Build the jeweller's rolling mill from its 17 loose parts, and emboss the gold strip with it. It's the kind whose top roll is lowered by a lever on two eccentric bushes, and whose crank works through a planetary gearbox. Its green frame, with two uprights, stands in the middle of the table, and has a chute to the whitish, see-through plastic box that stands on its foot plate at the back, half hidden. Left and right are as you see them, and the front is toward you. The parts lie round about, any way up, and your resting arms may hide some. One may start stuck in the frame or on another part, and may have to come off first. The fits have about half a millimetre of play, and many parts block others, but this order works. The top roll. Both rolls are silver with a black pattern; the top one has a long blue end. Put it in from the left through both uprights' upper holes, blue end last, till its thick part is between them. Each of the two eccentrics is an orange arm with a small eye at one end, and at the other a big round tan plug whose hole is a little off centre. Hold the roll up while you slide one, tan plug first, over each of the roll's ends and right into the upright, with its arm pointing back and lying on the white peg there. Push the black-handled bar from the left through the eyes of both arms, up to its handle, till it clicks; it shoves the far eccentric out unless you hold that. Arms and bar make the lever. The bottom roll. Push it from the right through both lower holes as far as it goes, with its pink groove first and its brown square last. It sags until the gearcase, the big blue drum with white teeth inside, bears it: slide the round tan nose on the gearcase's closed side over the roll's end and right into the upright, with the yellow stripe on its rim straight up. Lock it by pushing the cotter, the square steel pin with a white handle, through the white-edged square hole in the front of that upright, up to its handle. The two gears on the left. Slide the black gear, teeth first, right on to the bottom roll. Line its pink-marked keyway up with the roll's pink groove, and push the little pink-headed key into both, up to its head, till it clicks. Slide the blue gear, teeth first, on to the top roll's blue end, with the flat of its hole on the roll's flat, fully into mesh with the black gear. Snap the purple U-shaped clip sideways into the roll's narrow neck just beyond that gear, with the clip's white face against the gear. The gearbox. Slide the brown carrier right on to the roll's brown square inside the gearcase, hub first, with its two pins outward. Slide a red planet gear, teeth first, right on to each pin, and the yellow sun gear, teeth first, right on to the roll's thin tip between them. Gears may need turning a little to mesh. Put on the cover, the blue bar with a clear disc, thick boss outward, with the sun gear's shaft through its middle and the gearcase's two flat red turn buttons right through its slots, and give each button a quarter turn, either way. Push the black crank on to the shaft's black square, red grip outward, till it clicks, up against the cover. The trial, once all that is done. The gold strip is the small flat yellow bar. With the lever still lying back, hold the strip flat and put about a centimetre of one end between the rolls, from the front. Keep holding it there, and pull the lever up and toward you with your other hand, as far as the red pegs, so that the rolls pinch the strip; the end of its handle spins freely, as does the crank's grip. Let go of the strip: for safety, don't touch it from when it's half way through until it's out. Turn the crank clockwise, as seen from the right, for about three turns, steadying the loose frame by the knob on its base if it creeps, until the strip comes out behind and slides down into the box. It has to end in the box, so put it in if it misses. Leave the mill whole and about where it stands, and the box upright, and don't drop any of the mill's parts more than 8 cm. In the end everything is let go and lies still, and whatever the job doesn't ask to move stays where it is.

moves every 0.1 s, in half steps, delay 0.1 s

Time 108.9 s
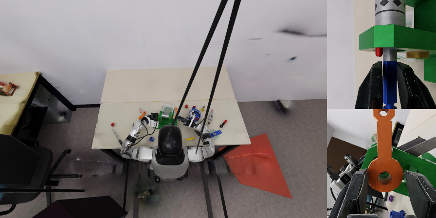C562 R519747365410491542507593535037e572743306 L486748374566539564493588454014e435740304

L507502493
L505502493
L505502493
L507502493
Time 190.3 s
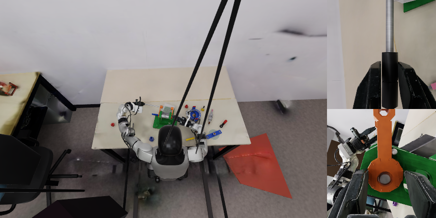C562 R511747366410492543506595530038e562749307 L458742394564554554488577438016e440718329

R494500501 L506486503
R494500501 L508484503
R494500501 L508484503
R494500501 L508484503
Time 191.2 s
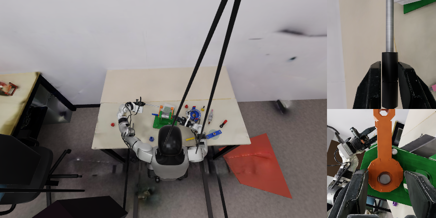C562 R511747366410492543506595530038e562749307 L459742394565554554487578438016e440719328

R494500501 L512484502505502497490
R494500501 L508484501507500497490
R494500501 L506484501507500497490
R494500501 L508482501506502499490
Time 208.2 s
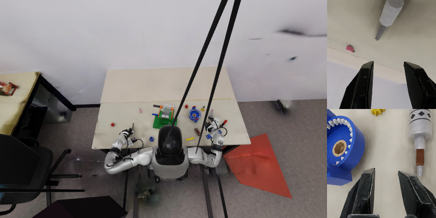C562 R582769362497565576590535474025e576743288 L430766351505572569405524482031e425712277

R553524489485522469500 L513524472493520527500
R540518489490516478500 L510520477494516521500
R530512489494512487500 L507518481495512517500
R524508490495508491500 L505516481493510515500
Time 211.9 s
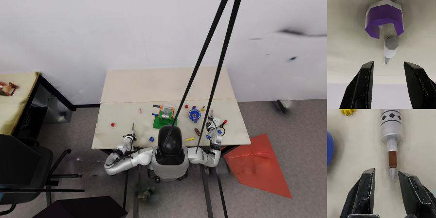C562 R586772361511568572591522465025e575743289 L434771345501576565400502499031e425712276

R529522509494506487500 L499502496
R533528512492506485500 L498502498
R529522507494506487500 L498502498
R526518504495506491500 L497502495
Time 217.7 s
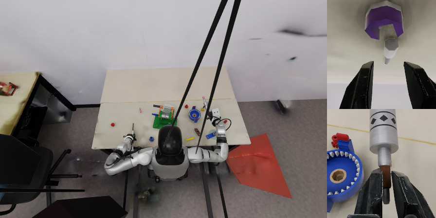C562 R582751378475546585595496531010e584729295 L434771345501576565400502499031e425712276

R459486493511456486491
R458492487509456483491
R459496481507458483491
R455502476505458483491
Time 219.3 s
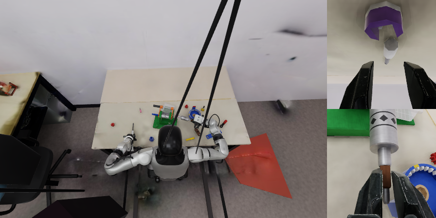C562 R551758364434563540532476591010e585726299 L434772345501576565400502499031e425712276

R489504496499490492491
R492504497501492492491
R492504499501492492491
R490504498501492494491
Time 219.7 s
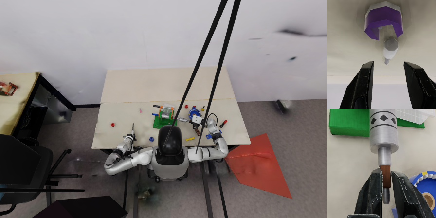C562 R548759362434567534524476594010e585725300 L434772345501576565400502499031e425712276

R492502499501494494491
hold
R501498504
R505496507
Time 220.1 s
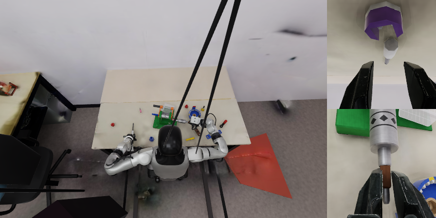C562 R547760362434568532520476595010e585725301 L434772345501576565400502499031e425712276

R505496507
R505496507
R505496507
R505496507
R505496507
R505496507
R505496505
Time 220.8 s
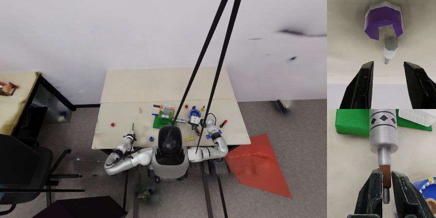C562 R547760362434569532520475595010e585725301 L434772345501576565400502499031e425712276

R503496505
R504496503
R502498502
R502498502
R502498502
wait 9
R502500500
hold
hold
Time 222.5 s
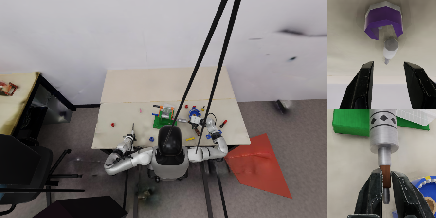C562 R547760362435568533521475594010e585725301 L434772345501576565400502499031e425712276

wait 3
R500500498
hold
R494500499
R488500500
R486500502
R484500501
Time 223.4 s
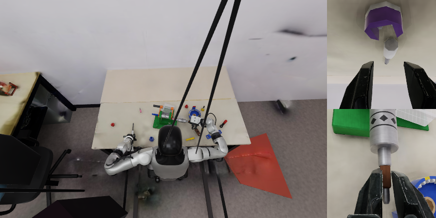C562 R546759363435568533521474594010e585725301 L434772345501576565400502499031e425712276

R482502501
R482502501
R480502501
R480504501
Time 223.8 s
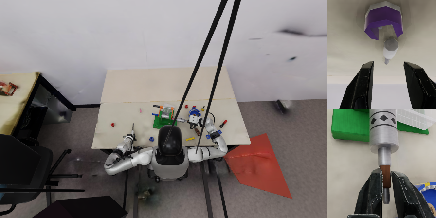C562 R544759363435568533521474594010e584726302 L434772345501576565400502499031e425712276

R482502501
R482502501
R481502503
R482504501
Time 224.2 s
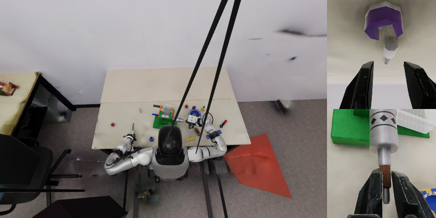C562 R541759364435568533521475594010e584726304 L434772345501576565400502499031e425712276

R482504501
R480504501
R479502503
R482502501
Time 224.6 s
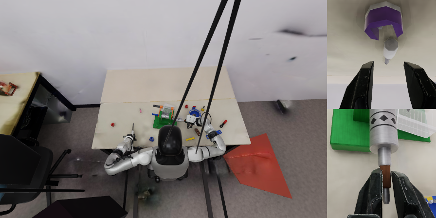C562 R539759364435568533521475594010e583727305 L434772345501576565400502499031e425712276

R482502501
R482502501
R480502501
R480502501
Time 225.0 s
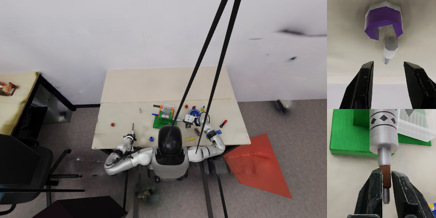C562 R536759365435568533522475594010e582728306 L434772345501576565400502499031e425712276

R480502501
R484502501
R484502499
R484502501
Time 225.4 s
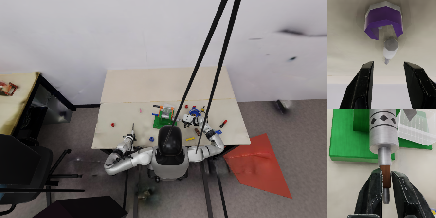C562 R534759365435568533522475594010e581728308 L434772345501576565400502499031e425712276

R482502501
R488502500
R490502498
R490500498
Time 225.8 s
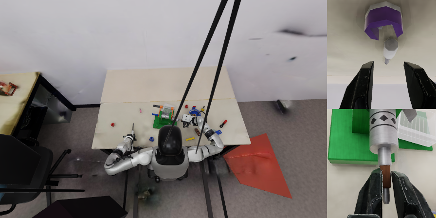C562 R533759365436569533522475594010e581729309 L434772345501576565400502499031e425712276

R490500498
R490500498
R490500498
R490500498
R490498496
R500500500500500500491
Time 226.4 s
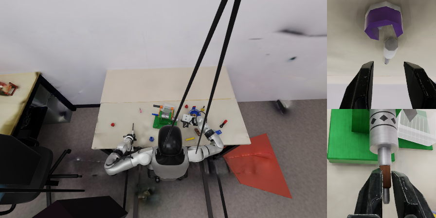C562 R533760366436569533522475594010e581729309 L434772345501576565400502499031e425712276

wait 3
R499498496500496502491
R497494493501494504491
R495496493501494504491
R497496493
R496496497
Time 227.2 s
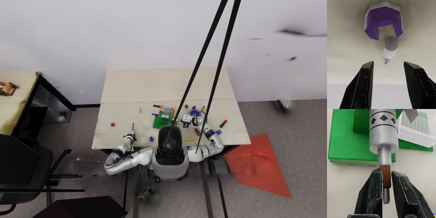C562 R533760365435569533521474594010e581729308 L434772345501576565400502499031e425712276

R496498499
R498496500
R498496500
R496494499
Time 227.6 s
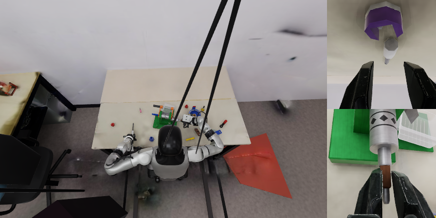C562 R533760365435568532520475595010e581729308 L434772345501576565400502499031e425712276

R496494499
R496494497
R496494497
R496494497
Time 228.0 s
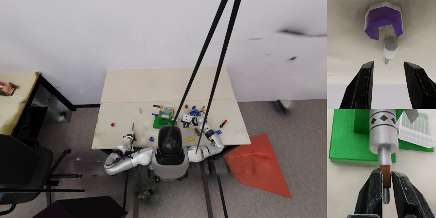C562 R533760365435569532520475595010e581729309 L434772345501576565400502499031e425712276

R496496497
R496496497
R496496499
R496496499
R496496497
R496496497
R496496497
R496496499
R496496499
R496496499
R496496499
R496496499
R496496499
R496496499
R496498499
R496498499
hold
R496498499
R496498499
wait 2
R496498497
R496498497
R496500497
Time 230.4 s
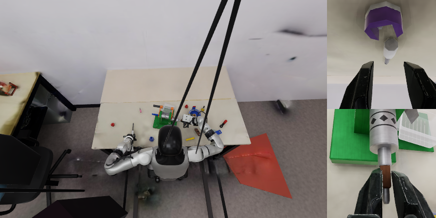C562 R533759365435568532521475595010e581729308 L434772345501576565400502499031e425712276

R496502497
R496502499
R496502501
R497500504
R497498504
R497496504
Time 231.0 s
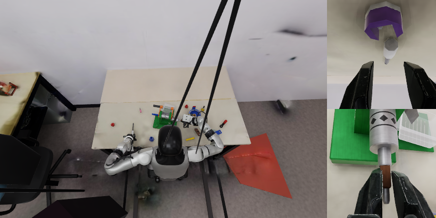C562 R533759365434568532520475595010e581729309 L434772345501576565400502499031e425712276

R496494501
R504500499
R504500499
R504502499
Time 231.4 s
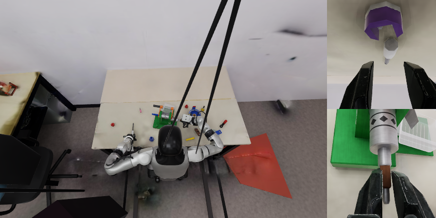C562 R531759365433567532520475595010e581729309 L434772345501576565400502499031e425712276

R504504499
R504504501
R504504499
R504504499
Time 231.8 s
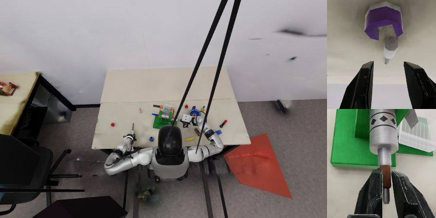C562 R531759365433567532520475595010e581729309 L434772345501576565400502499031e425712276

R504504501
R504504501
R504504499
R504504499
R504504501
R504504501
R504504499
R504504499
R504504501
R504504501
R504504499
R504504499
R504504499
R506504501
R504504501
R504504501
R504502501
R504504501
R504504501
R504502501
R504504501
R504504501
R502502500
R498500500
R494502501
R487502504
R487502504498502498491
R489504504
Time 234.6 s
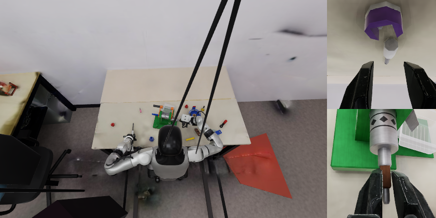C562 R529758365433567532520475595010e580729310 L434772345501576565400502499031e425712276

R489504504
R491504505
R493504505
R493504505
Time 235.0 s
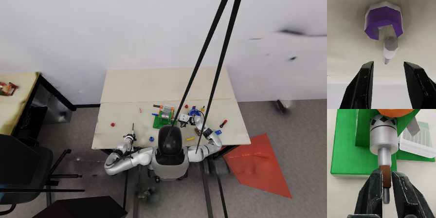C562 R527758366434568532520475595010e579730311 L434772345501576565400502499031e425712276

R493504505
R493504505
R489504504
R500500500500500500491
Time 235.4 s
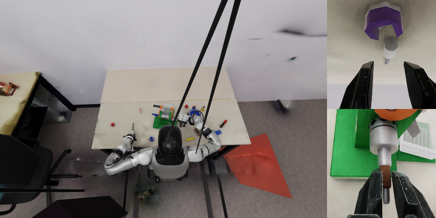C562 R526759366434568532521476595010e579730312 L434772345501576565400502499031e425712276

R500500500
hold
hold
hold
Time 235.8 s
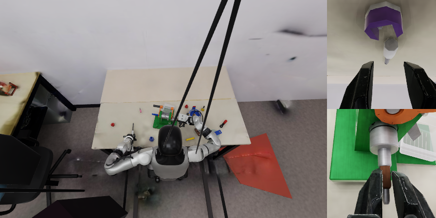C562 R525759366434568532521475595010e578730313 L434772345501576565400502499031e425712276

R502502502
R502502502500500502491
R495504505
R491504507
R491504507500502498491
R491504507
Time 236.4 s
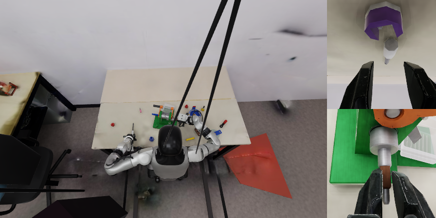C562 R524759366433567531520476595010e577731313 L434772345501576565400502499031e425712276

R489504506
R489504506
R489506506
R489504506
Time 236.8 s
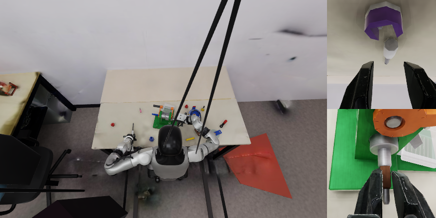C562 R521759367433567531520477595010e576731315 L434772345501576565400502499031e425712276

R491504507
R491504505
R489504506
R491504507
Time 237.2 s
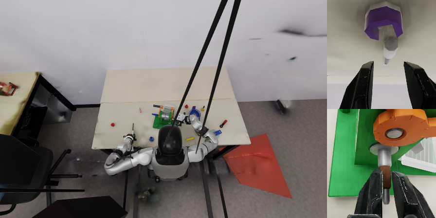C562 R519759367433567531520477595010e575732317 L434772345501576565400502499031e425712276

R489504506
R489504506
R489504506
R489504506
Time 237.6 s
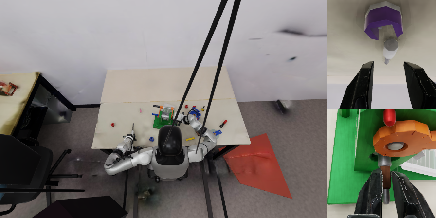C562 R516759368433567531520476595010e573732318 L434772345501576565400502499031e425712276

R487504504502502500491
R489502504
R495502503
R499502504
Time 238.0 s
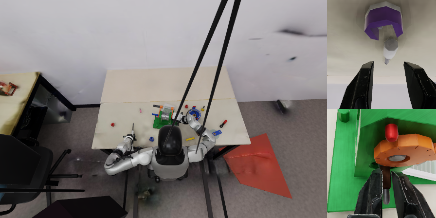C562 R515759368432567531521477595010e572733319 L434772345501576565400502499031e425712276

hold
R499502504
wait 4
R503504505
R507506505498502498491
R507506505498504498514
R507506505498504498510
R507506505501504496507
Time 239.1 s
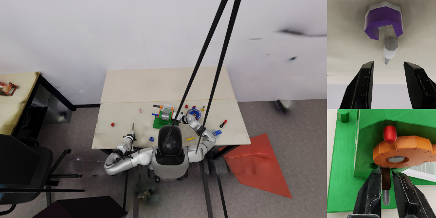C562 R514758368432566531521476595020e572733319 L434772345501576565400502499031e425712276

R508508503
R508508501
R508508501
R519502497496504497500
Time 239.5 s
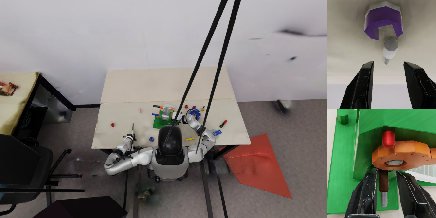C562 R514758368432566532520475595020e572732319 L434772345501576565400502499031e425712276

R529494495496504497500
R534484490496504497500
R534484490496504497500
R535484488496504497500
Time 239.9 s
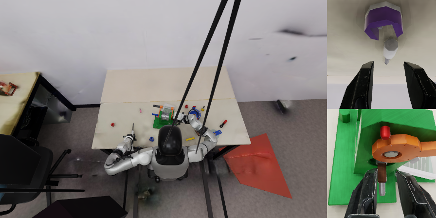C562 R517754367432566532520475595020e575730318 L434772345501576565400502499031e425712276

R537486488496506497500
R553488487502494486516
R569492487510482477516
R571498490515474472510
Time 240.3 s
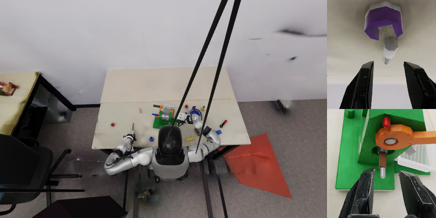C562 R525751364434569529513472595034e579726315 L434772345501576565400502499031e425712276

R565504497517474470500
R557508500518474469500
R557512502516476466500
R553516501514476466500
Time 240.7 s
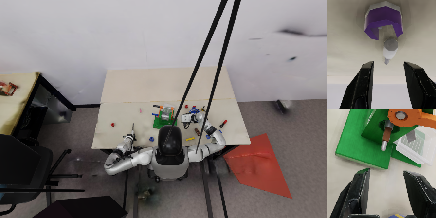C562 R533749364440576526489460591036e583721312 L434772345501576565400502499031e425712276

R552516503516476466500
R552516505516476466500
R552518505516476466500
R552518505516476466500
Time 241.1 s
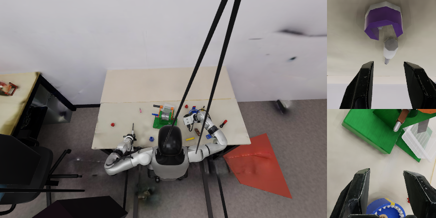C562 R538750364448582524468455583036e584719311 L434772345501576565400502499031e425712276

R552516505516476466500
R552514505516476466500
R552514505516476466500
R552516505516476466500
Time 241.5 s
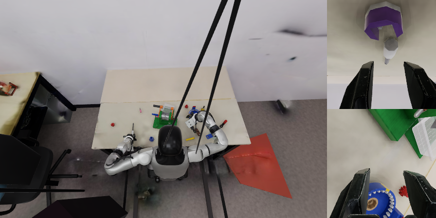C562 R545751364460588525442454568036e584716310 L434772345501576565400502499031e425712276

R552514505518476467500
R552514505518476467500
R552514505518476469500
R552514503516476468500
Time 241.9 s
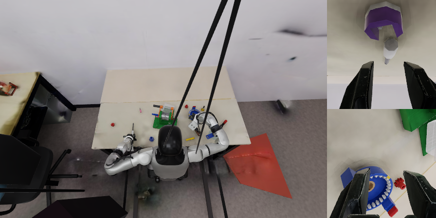C562 R551752365471591530423459549036e585715310 L434772345501576565400502499031e425712276

R552514503516476466500
R552514503516476466500
R552512503518478469500
R552512503518478469500
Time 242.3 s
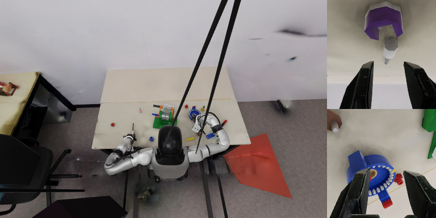C562 R556753365481592535409470528036e585714308 L434772345501576565400502499031e425712276

R548512506518478469500
R535508506512486478500
R534510506512486476500
R530510505512486476500
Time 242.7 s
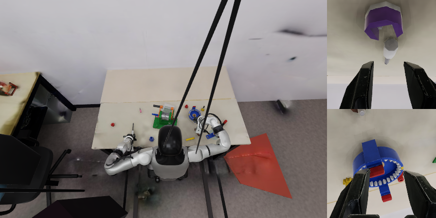C562 R559754366488591541403480514036e586713307 L434772345501576565400502499031e425712276

R530510505512488478500
R519510507509490483500
R513512508509492483500
R509516510509490483500
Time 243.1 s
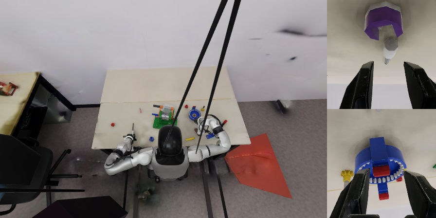C562 R561756366493589545400491502036e586714306 L434772345501576565400502499031e425712276

R509514510509492483500
R513512506506498489500
R514508502503502494500
R514508500
